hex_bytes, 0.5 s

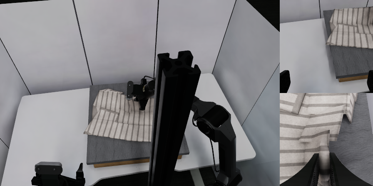R -16 838 702, -41 83 38, 5 -39 92, 12. L -256 763 331, 1 46 89, 100 2 -2, 99. Camera 1049, 0 75 66, 100 0 0

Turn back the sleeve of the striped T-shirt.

7C05268606DE7FC718FFF800800800800800800000
